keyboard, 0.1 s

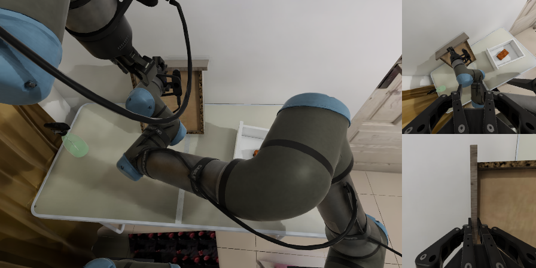R -174 536 683, 7 37 93, -2 93 -37, 15. L -151 293 363, 2 92 38, 82 21 -54, 50. Camera 853, -5 82 57, 100 7 0

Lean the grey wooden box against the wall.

R> f1 w2 x15
